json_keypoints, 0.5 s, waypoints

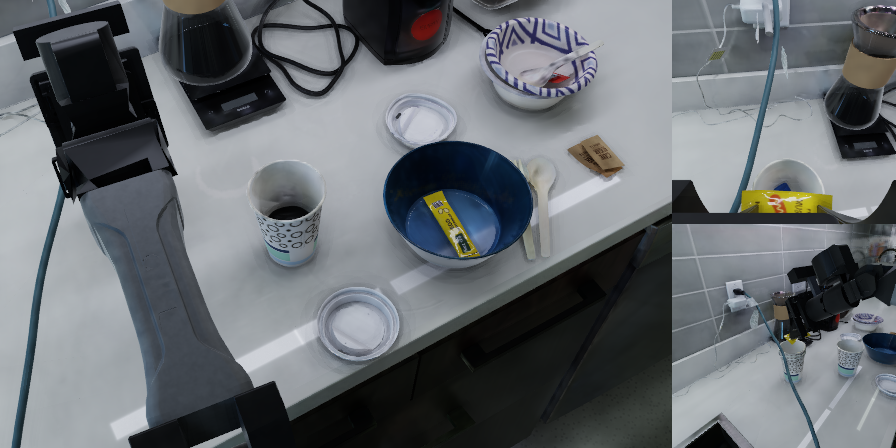R 439 401 190, 64 58 -51, 67 -74 0, 49. Camera -2 -5 813, 54 19 -82, 33 -94 0
{"arm": {"points": [362.1, 331.7, 251.2, 415.5, 426.5, 189.9, 461.9, 375.2, 190.1]}}

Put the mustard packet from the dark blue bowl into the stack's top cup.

{"arm": {"points": [384.2, 348.0, 232.9, 436.8, 440.5, 168.2, 481.2, 391.4, 168.1]}}
